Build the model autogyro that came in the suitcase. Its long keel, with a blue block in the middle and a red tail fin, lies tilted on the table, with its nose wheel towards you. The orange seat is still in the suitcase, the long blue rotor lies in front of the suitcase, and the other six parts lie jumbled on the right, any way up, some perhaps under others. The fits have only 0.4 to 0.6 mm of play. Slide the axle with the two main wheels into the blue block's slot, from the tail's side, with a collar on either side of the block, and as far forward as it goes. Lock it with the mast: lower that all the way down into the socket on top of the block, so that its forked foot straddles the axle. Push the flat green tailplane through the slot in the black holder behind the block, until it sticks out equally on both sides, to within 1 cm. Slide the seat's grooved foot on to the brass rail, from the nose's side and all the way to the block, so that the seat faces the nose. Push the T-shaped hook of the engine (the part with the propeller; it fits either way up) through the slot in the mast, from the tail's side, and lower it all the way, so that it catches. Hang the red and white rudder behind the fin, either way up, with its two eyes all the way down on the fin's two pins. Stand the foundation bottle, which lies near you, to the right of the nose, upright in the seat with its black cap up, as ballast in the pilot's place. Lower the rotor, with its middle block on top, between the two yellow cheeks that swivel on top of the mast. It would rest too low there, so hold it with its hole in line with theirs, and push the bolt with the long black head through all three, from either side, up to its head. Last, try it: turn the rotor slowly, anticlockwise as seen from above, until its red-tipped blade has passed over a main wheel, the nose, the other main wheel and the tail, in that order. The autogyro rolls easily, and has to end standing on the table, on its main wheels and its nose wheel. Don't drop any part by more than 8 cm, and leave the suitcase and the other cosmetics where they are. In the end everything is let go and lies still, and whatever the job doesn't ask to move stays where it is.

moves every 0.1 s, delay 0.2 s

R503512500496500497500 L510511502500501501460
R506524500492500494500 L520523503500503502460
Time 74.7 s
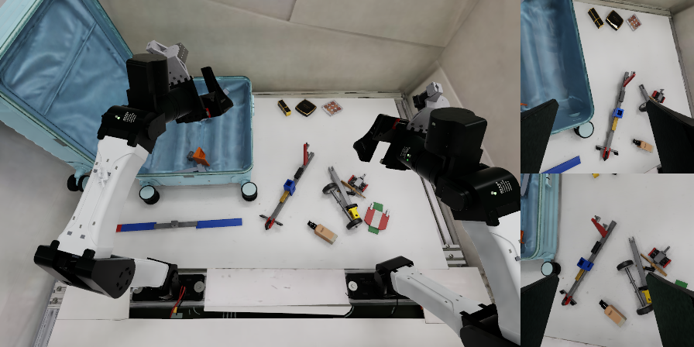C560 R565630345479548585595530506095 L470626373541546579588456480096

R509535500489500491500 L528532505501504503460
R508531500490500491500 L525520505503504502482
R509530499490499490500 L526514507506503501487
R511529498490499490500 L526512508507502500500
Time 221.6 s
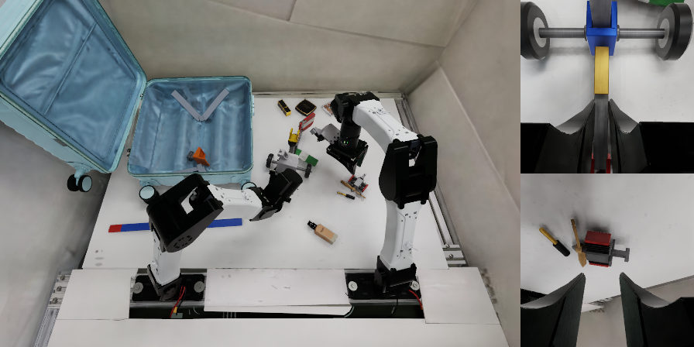C560 R575696369512599490565500576038 L518709363524556579595502469014

R500503500
R500502500
R500503500
R500502500
R500502500
R500502500
R500502499
R503503497499508501540
R506503495500516501540
R507502494501523501535
R507502493501527501508
R507501494502530502505
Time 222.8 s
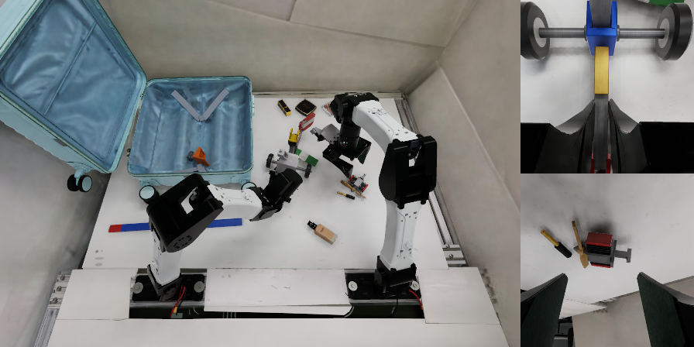C560 R576697369512599490569499572077 L518709363524556579595502469014

R505500494502530503500
R503499494502530503500
R502497495502530503500
R501495496503531503500
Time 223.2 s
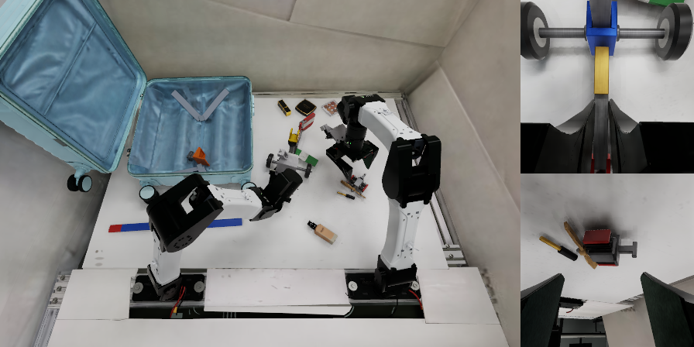C560 R578699367510599487585498553083 L518709363524556579595502469014

R501495496503531503500
R501495496503531503500
R501495497503531503500
R500495498502531503500
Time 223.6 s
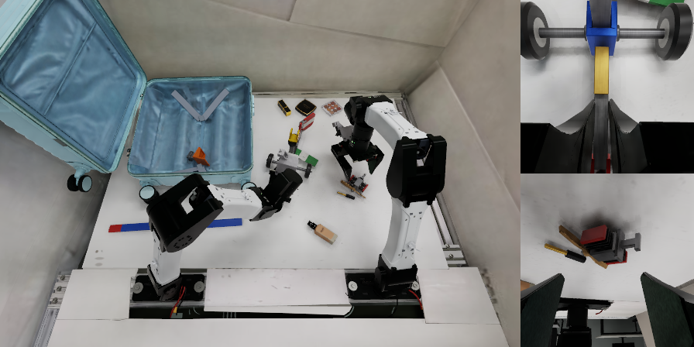C560 R580699365506599485596498529083 L518709363524556579595502469014

R500495499502531503500
R500495500502531502500
R500495499502531502500
R500494500501531502500
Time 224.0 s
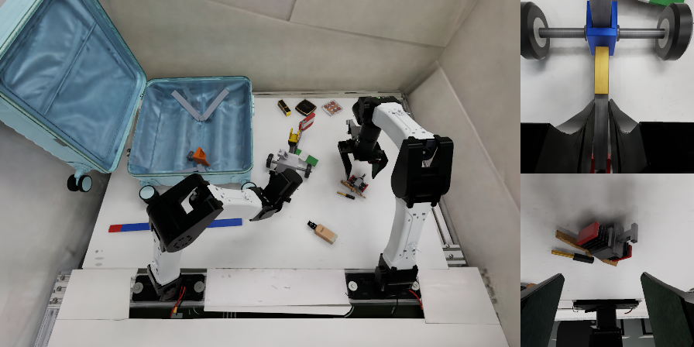C560 R581700364501599485600499499083 L518709363524556579595502469014

R501494501501531502500
R501494502501531502500
R501494501501531502500
R501494501501530503500
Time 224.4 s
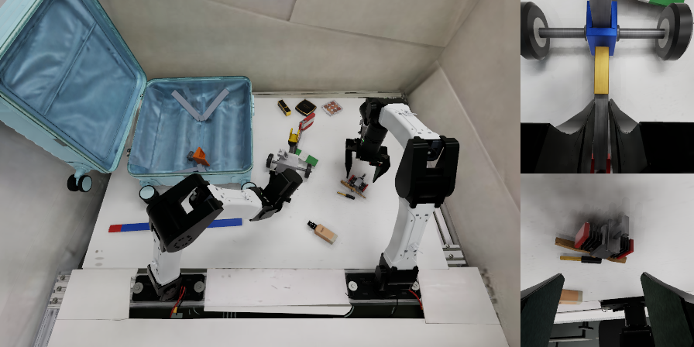C560 R582700364498599485596498473083 L518709363524556579595502469014

R501493502501530503500
R502493504501530502500
R502494504500531502500
R501494504500523502500
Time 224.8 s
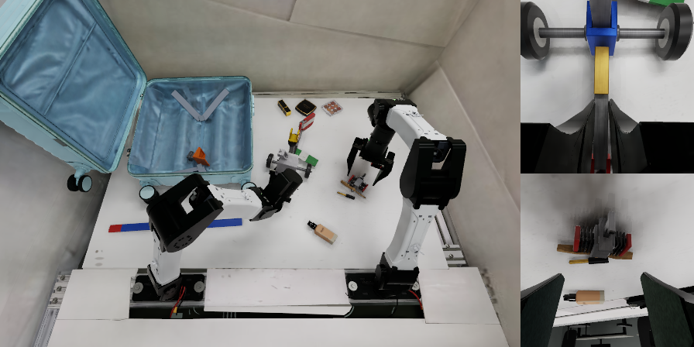C560 R583699363493599485586498449083 L518709363524556579595502469014

R500495503501516502500
R499494503502509502500
R499494502502506502500
R499494502502504502500
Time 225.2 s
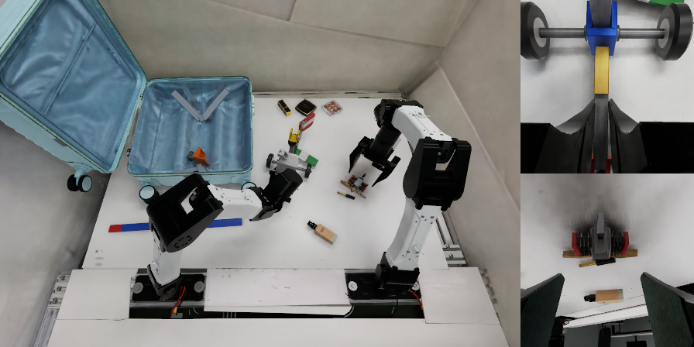C560 R583700364491599486576498435083 L518709363524556579595502469014

R499494502502503502500
R500495501501503501500
R501496500
R501498500
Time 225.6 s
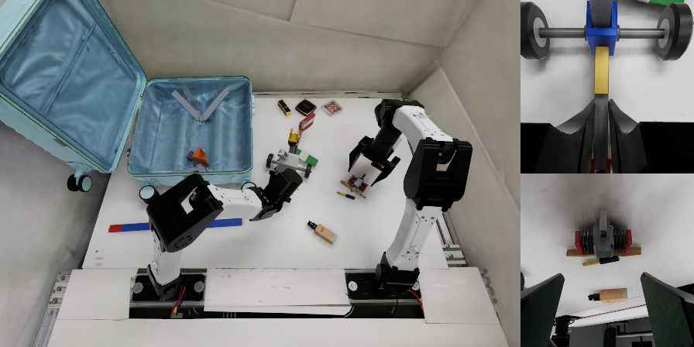C560 R583698364489599488574500433083 L518709363524556579595502469014

hold
hold
hold
R500511499500499501500
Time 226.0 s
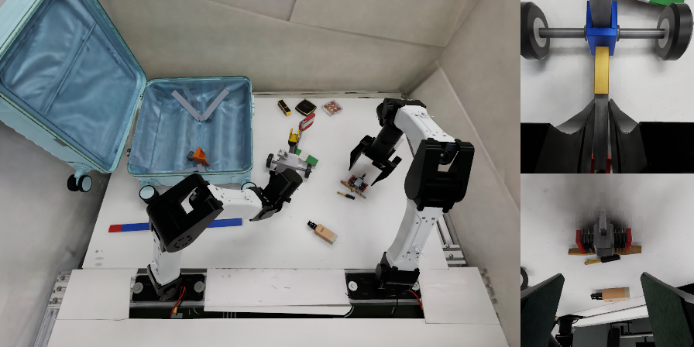C560 R583698365489599488573500432083 L518709363524556579595502469014

R500520498
R500525498
R500525500
R500523504503498501500
R499522504502498501500
R499520503
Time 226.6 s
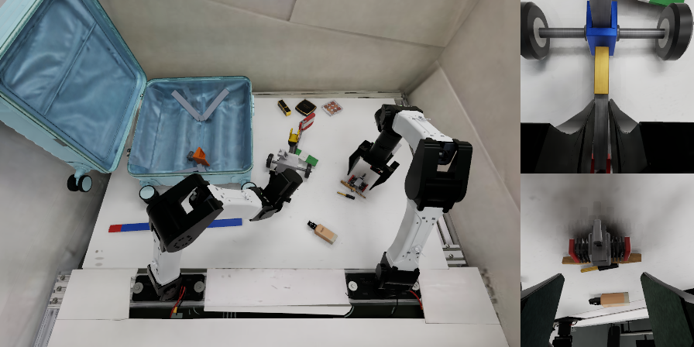C560 R583704363488599487573500432083 L518709363524556579595502469014

R499516503
R499517501
R499518500
R499520499
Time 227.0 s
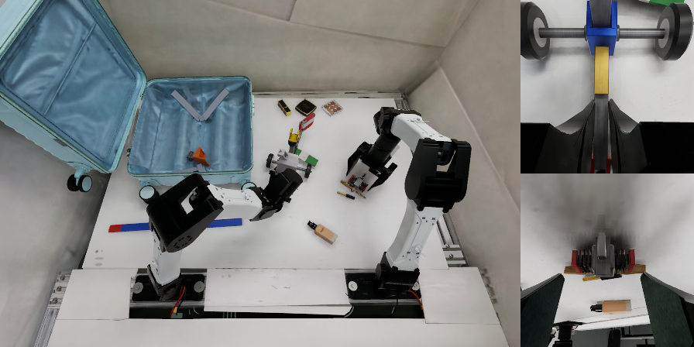C560 R582706364488599490573502432083 L518709363524556579595502469014

R499520499
R499519499
R499517498
R500515499
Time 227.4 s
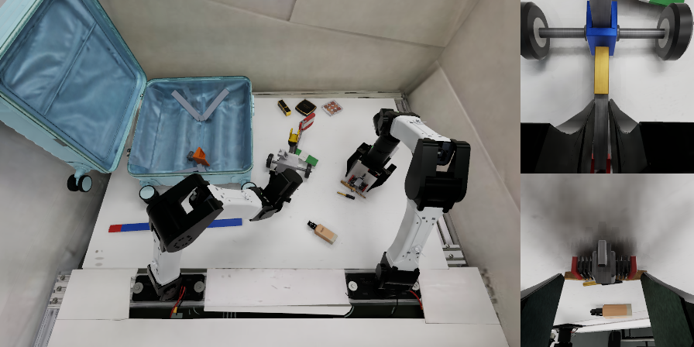C560 R582708364488599491573503432083 L518709363524556579595502469014

R500514498
R500514497497498500500
R499514497497498500500
R499513497497498500500
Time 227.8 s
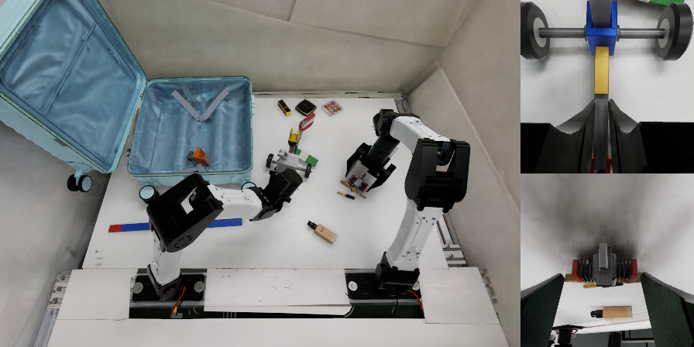C560 R582709364488599491573503432083 L518709363524556579595502469014

R500509498
R501504499
hold
hold
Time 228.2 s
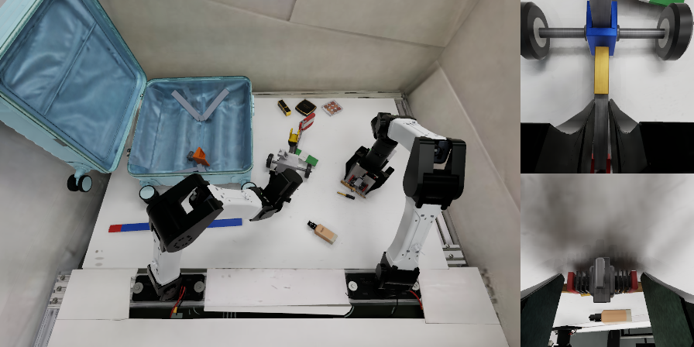C560 R582712363488599488574501432083 L518709363524556579595502469014

hold
hold
hold
hold
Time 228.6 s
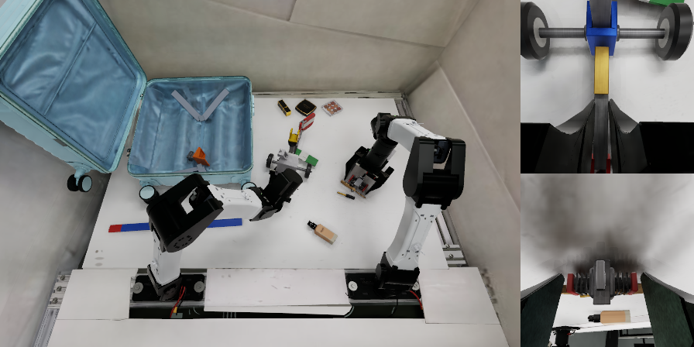C560 R582712363488599488574501433083 L518709363524556579595502469014

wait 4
R500498500501500500460
R500498500501500500460
R500498500501500500460
R500498501501500500460
R500498501501500500460
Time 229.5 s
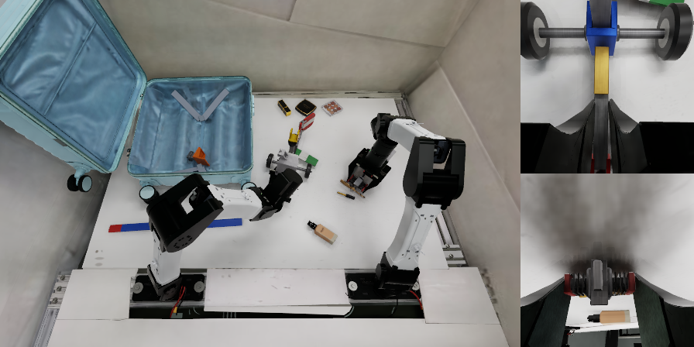C560 R582712363488598488574501433062 L518709363524556579595502469014

R500498501501500500460
R500494501
R500489501
R500481501
R500472501
R500461501
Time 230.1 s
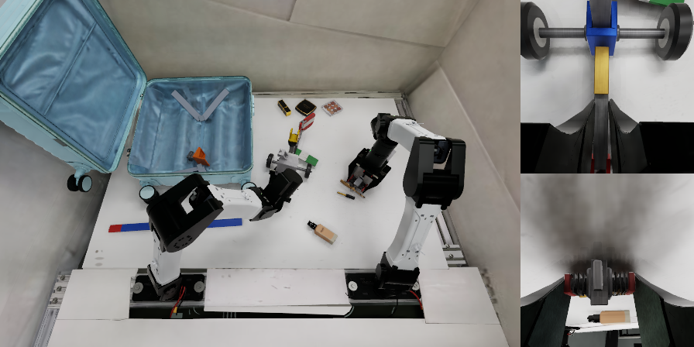C560 R582712363488598488574501433062 L518709363524556579595502469014

R500454504
R500462503
R500474500
R500486497
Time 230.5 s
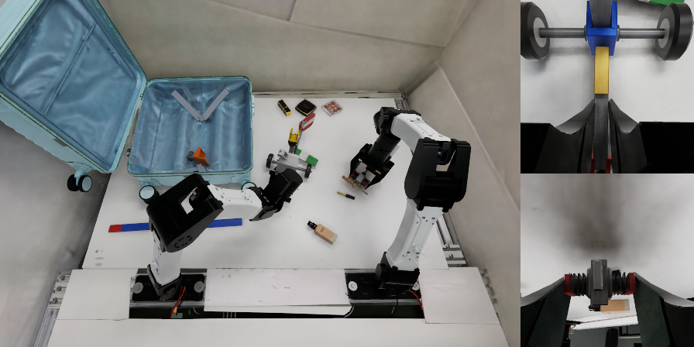C560 R582704364488599489574502433062 L518709363524556579595502469014

R500492497
R500492500
R500493502
R500494503
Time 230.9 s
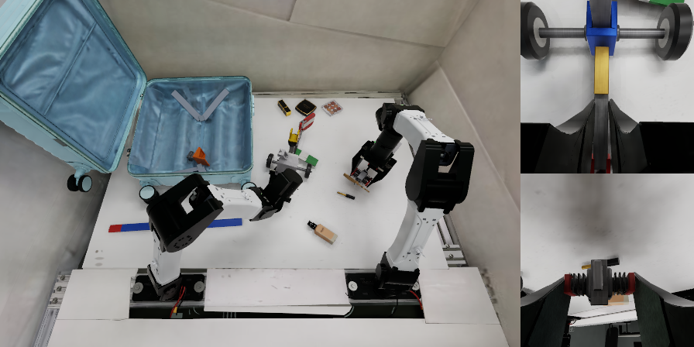C560 R582701363488598488574501433062 L518709363524556579595502469014

R500497502
hold
hold
hold
